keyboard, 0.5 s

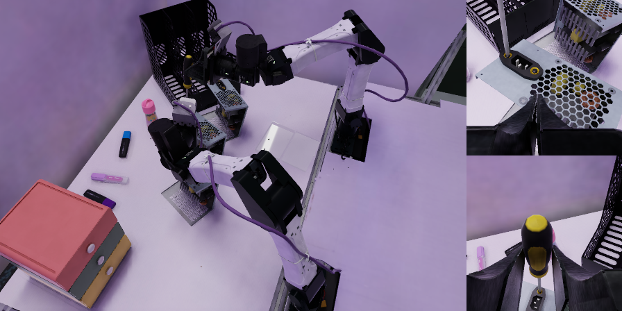R -120 633 785, -90 2 44, 43 21 88, 26. L -124 774 690, 17 20 97, 98 3 -18, 0. Camera 942, 0 80 60, 100 0 0

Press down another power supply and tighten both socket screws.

R> d13 r32 w3 k1 j5 x26 L> r1
